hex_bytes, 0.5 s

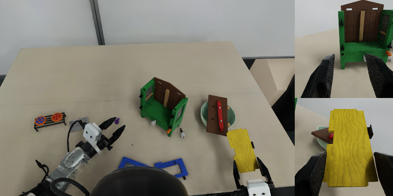R 309 565 212, -3 -5 100, 91 -42 1, 59. L -81 546 331, 67 -9 74, 74 1 -67, 40. Camera 671, 2 78 63, 100 -2 0

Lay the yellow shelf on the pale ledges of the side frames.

B4372B7D38ACA794D4C5F80080080080080080087F
